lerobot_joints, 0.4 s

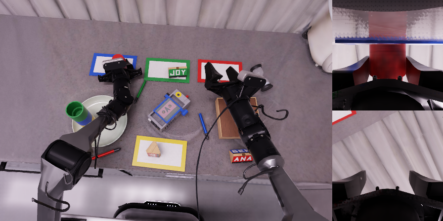R joints 11 97 -62 -24 -23 52, 503 -172 209, 94 32 -15, -20 84 50, 84. L joints -22 137 -96 -74 -35 57, 617 181 34, 91 24 -34, -25 97 0, 54. Camera 152 -26 762, 35 1 -94, 5 -100 1
{"right_j1.pos": 10.6, "right_j2.pos": 96.7, "right_j3.pos": -62.1, "right_j4.pos": -23.5, "right_j5.pos": -23.3, "right_j6.pos": 51.7, "right_grip.pos": 98, "left_j1.pos": -21.7, "left_j2.pos": 136.9, "left_j3.pos": -96.2, "left_j4.pos": -74.1, "left_j5.pos": -35.0, "left_j6.pos": 56.7, "left_grip.pos": 63}

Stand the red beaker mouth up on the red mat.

{"right_j1.pos": 10.6, "right_j2.pos": 96.7, "right_j3.pos": -62.1, "right_j4.pos": -23.5, "right_j5.pos": -23.3, "right_j6.pos": 51.7, "right_grip.pos": 100, "left_j1.pos": -21.7, "left_j2.pos": 134.2, "left_j3.pos": -97.2, "left_j4.pos": -80.5, "left_j5.pos": -33.9, "left_j6.pos": 64.2, "left_grip.pos": 15}
